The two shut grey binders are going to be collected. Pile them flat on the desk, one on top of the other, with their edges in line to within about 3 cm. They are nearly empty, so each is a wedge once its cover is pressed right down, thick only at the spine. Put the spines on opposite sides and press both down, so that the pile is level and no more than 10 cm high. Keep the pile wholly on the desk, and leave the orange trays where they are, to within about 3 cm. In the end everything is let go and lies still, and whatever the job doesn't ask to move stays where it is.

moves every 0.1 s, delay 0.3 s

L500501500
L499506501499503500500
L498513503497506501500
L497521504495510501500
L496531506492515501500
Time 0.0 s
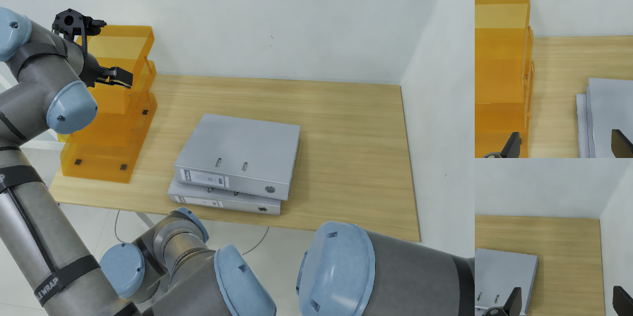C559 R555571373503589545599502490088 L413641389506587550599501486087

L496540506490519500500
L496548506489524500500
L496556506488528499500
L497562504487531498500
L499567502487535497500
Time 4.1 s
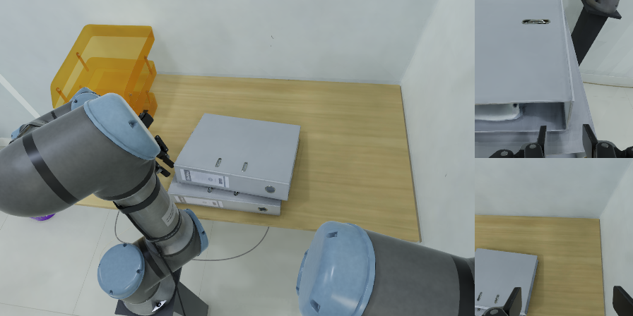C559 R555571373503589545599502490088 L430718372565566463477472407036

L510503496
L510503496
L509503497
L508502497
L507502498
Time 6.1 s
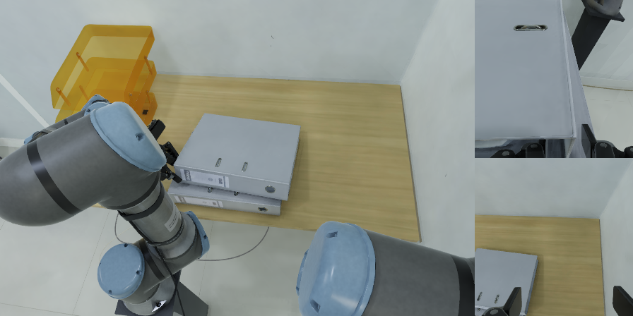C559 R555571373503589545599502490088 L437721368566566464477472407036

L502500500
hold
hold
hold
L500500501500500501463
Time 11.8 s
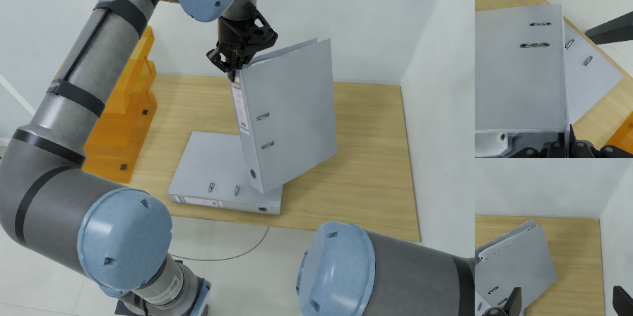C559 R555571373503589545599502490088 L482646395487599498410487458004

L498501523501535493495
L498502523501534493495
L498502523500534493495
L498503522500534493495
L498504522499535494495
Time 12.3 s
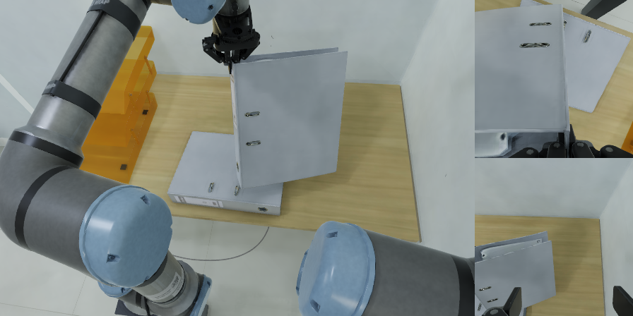C559 R555571373503589545599502490088 L482647401493600502401493489004

L498505523498535494495
L498506523498535494495
L498505523498535494495
L498506523498534494495
L498507523497534494495
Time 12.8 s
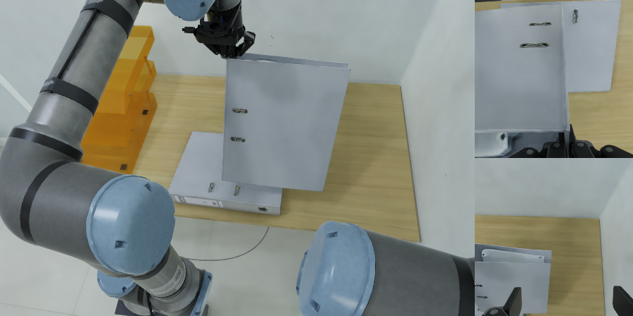C559 R555571373503589545599502490088 L481648408500600502403500525004

L498507523496534495495
L498508523496535495495
L498508523496535495495
L498509522495535496495
L498510522495535496495
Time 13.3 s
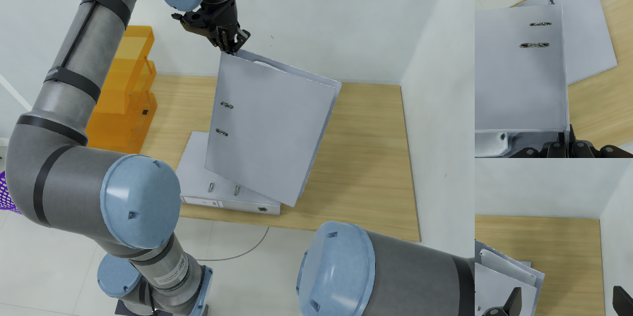C559 R555571373503589545599502490088 L480650414506600497418506557004

L498510522495534496495
L498508517496526497495
L498508517496526497495
L498509516496525498495
L498507514496521498495
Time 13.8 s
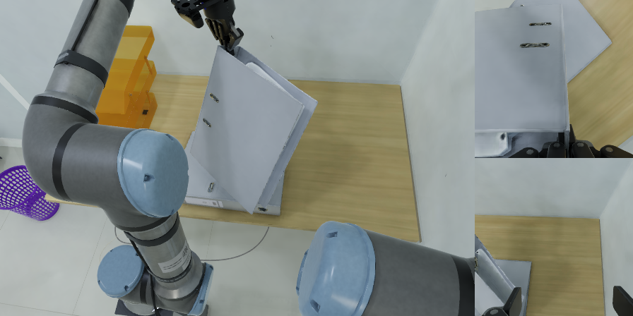C559 R555571373503589545599502490088 L480653421508599490444513582004

L498508514496521499495
L498508514496521499495
L497508514496521499495
L498506511497517499495
L498506510497516500495
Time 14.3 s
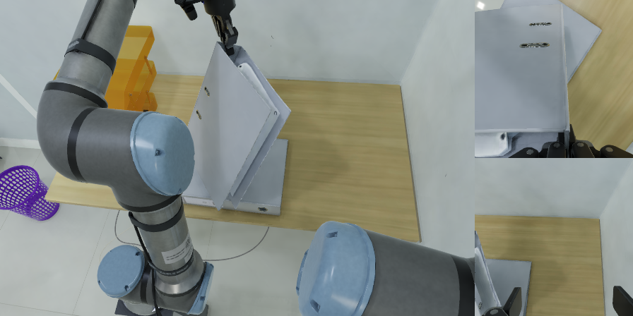C559 R555571373503589545599502490088 L479655425507599484465517592004

L498506510497515500495
L498506510497515500495
L499506509497514500495
L499506508498513500495
L499505507498512500495
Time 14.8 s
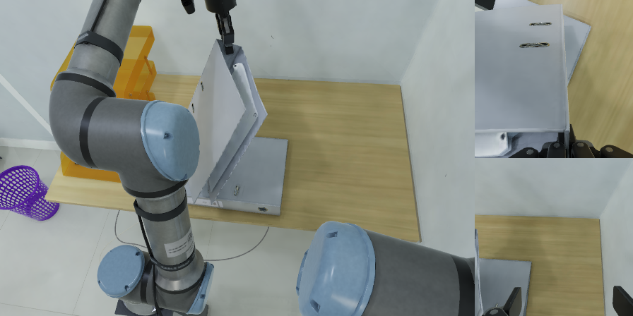C559 R555571373503589545599502490088 L479657428504598480482521596004

L499505507498511500495
L499505507498510500495
L499504506498509500495
L499504506498508500495
L499504505499508500495
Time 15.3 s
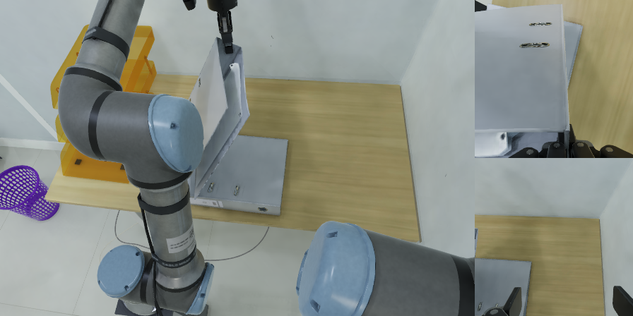C559 R555571373503589545599502490088 L478659431501597477495523597004

L499503505499507500495
L499503504499507500495
L499503504499506500495
L499503504499506500495
L500503504499505500495
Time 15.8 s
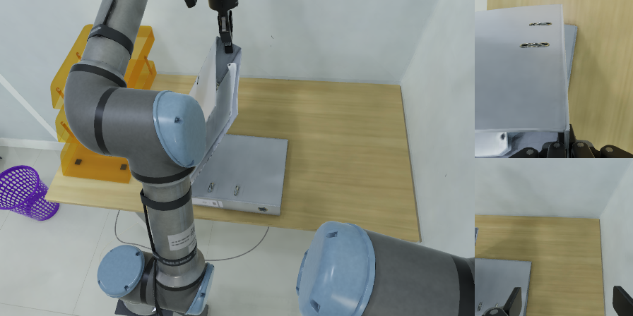C559 R555571373503589545599502490088 L478660432499597476503524597004

L500502504499505501495
L500502503499505501495
L499502503499505501495
L499502503499505500495
L499503504499505500495
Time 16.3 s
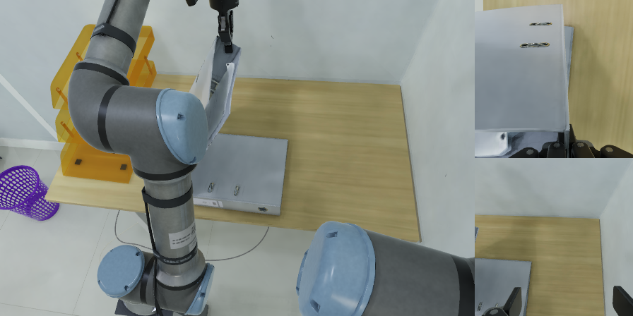C559 R555571373503589545599502490088 L478661433498597475508525596004

L499503504499505500495
L499502503499504500495
L500501502499503500495
hold
hold
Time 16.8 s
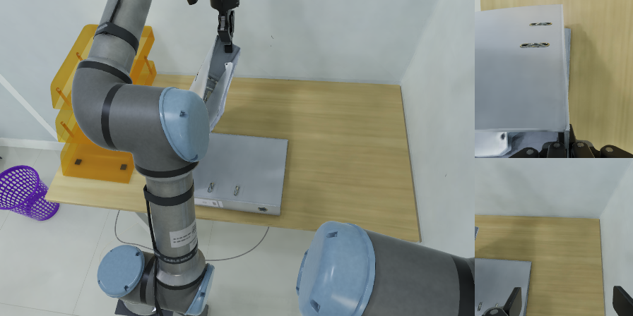C559 R555571373503589545599502490088 L478661434497597474512526596004

hold
hold
hold
hold
hold
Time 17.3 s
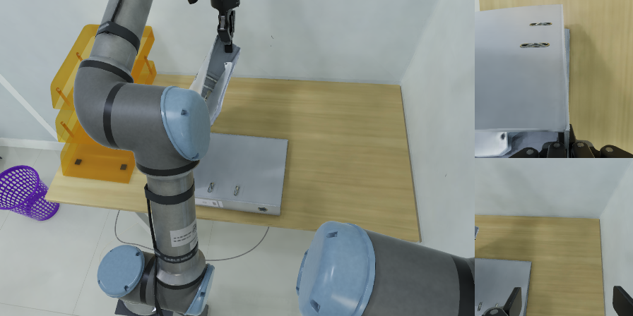C559 R555571373503589545599502490088 L478661434496596474514527595004

L499507500
L499512500
L499518500
L498521500
L500521499501501501495
L502522498
L504522498501501502495
L506522497500502503495
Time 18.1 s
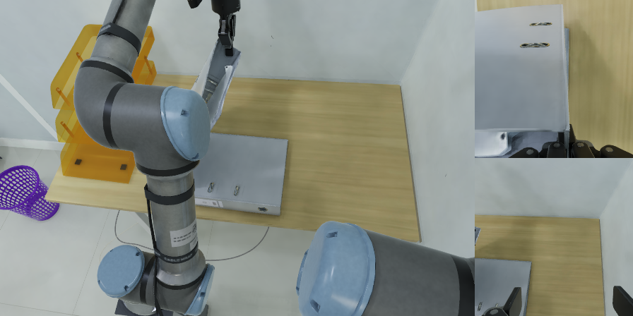C559 R555571373503589545599502490088 L478666435496596473514527595004

L507522497500501503495
L506519497500501503495
L508518497500501503495
L510518496501501504495
L513518495501501505495
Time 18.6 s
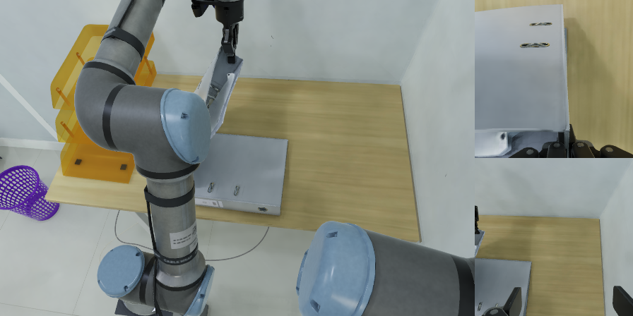C559 R555571373503589545599502490088 L479673434493596474515527595004

L515518494501502505495
L516519494501502505495
L516519494501502505495
L513516495500501505495
L514516495500501505495
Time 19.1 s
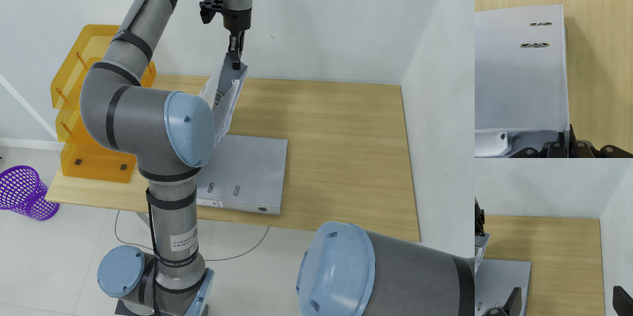C559 R555571373503589545599502490088 L483677433488596475515527595004

L514515494500501505495
L516516493501501506495
L517516493501501506495
L517517493501502506495
L517516493501502506495
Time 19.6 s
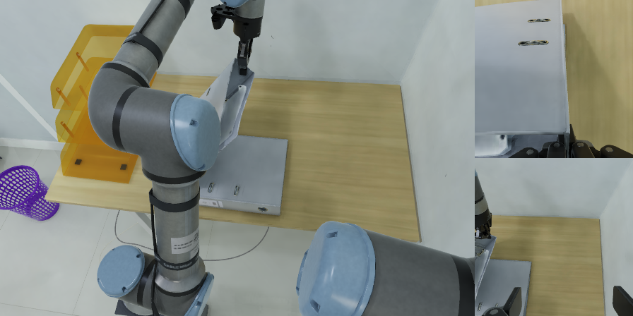C559 R555571373503589545599502490088 L487682431483596476515527595004

L517516493501502506495
L517517492501502507495
L516518492501501507495
L516519492501501507495
L516519492501501507495
